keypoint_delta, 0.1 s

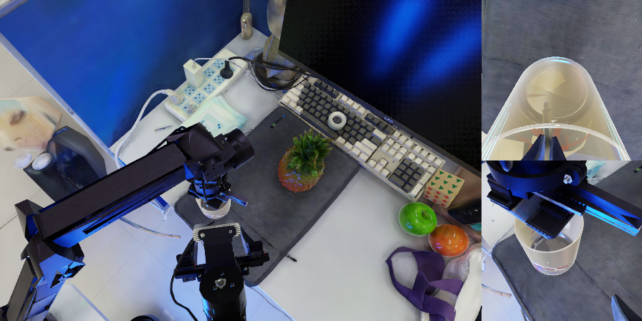R -39 625 95, -13 57 81, 99 0 16, 87. L -62 679 190, -1 100 -2, 90 0 -44, 5. Camera 773, 1 92 38, 100 -1 0

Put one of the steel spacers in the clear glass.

R500500500495500499504500501 L500510501493500498501500494
